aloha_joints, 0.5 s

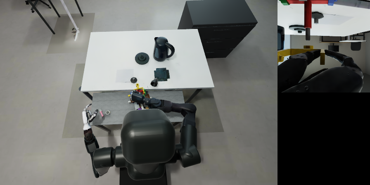R joints -55 -29 66 -15 -98 -8 12, 458 65 150, 90 21 -37, -23 97 0, 5, tips 0 104 164, -1 135 177, -10 98 117, -31 99 119, -48 100 120. L joints 13 20 25 -17 -12 -8 -5, 330 376 161, 71 -70 2, 63 65 42, 52, tips -7 103 160, -6 177 167, 8 110 110, 33 113 109, 41 114 111. Camera 40 24 1092, 40 1 -92, -2 -100 -2
[0.219, 0.351, 0.442, -0.300, -0.207, -0.136, -0.095, 0.58, -0.007, 0.103, 0.160, -0.006, 0.177, 0.167, 0.008, 0.110, 0.110, 0.033, 0.113, 0.109, 0.041, 0.114, 0.111, -0.960, -0.513, 1.154, -0.262, -1.715, -0.138, 0.217, 0.05, 0.000, 0.104, 0.164, -0.001, 0.135, 0.177, -0.010, 0.098, 0.117, -0.031, 0.099, 0.119, -0.048, 0.100, 0.120]

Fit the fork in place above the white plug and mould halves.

[0.219, 0.351, 0.442, -0.300, -0.207, -0.136, -0.095, 0.56, -0.007, 0.102, 0.160, -0.006, 0.178, 0.167, 0.008, 0.110, 0.110, 0.033, 0.113, 0.109, 0.041, 0.114, 0.111, -0.982, -0.537, 1.206, -0.243, -1.691, -0.109, 0.189, 0.00, 0.000, 0.104, 0.164, -0.001, 0.135, 0.177, -0.010, 0.098, 0.117, -0.031, 0.099, 0.119, -0.048, 0.100, 0.120]
